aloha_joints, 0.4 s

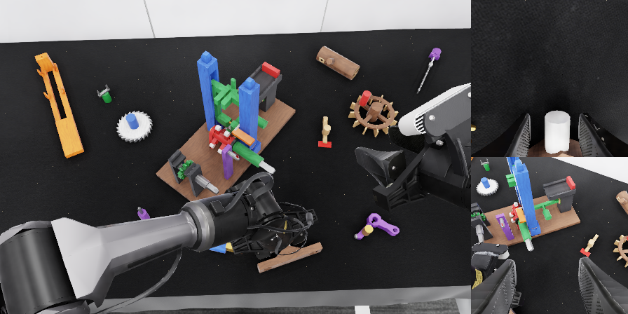R joints 28 50 -61 0 54 0, 224 -177 295, 67 41 -62, 50 -86 -2, 48. L joints -64 113 -77 0 44 -79, 195 -76 18, 8 -24 -97, 28 -93 25, 37. Camera 2 -3 704, 47 0 -88, -4 -100 -2
[-1.111, 1.964, -1.347, 0.003, 0.770, -1.385, 0.37, 0.489, 0.868, -1.070, 0.008, 0.941, -0.006, 0.47]

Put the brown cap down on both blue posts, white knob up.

[-1.111, 1.963, -1.353, 0.003, 0.774, -1.384, 0.37, 0.489, 0.868, -1.070, 0.008, 0.941, -0.006, 0.48]
